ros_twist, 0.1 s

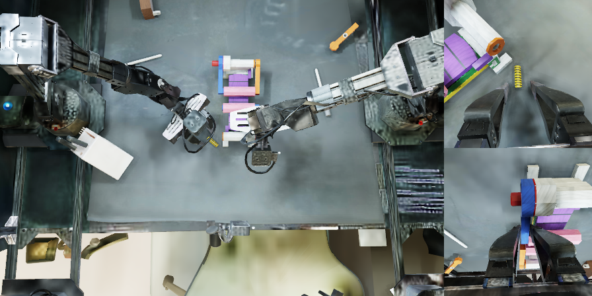R -29 -62 70, 25 0 -97, 1 100 0, 12. L -68 78 14, -44 -53 -72, -75 66 -3, 33. Camera -291 28 1039, 18 1 -98, -1 -100 -1

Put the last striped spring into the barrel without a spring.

right_twist: {linear: {x: 0.000, y: 0.000, z: 0.000}, angular: {x: 0.00, y: 0.00, z: 0.00}}
right_gripper: {position: 0.000}
left_twist: {linear: {x: 0.004, y: -0.006, z: -0.003}, angular: {x: 0.00, y: 0.00, z: 0.00}}
left_gripper: {position: 0.033}
